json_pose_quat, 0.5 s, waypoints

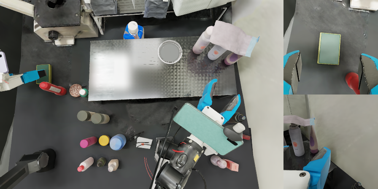R 192 -464 297, 69 -67 -26, -70 -72 0, 74. L 375 282 101, 49 -3 -87, 5 -100 7, 106. Camera 120 -193 855, 15 0 -99, -10 -100 -1
{"right": {"position": [0.192, -0.464, 0.297], "rotation": [0.229, 0.735, -0.298, 0.564], "gripper": 0.074}, "left": {"position": [0.375, 0.282, 0.101], "rotation": [0.026, 0.967, 0.034, 0.251], "gripper": 0.106}}

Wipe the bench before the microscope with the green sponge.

{"left": {"position": [0.377, 0.283, 0.081], "rotation": [0.000, 0.972, -0.016, 0.233]}}
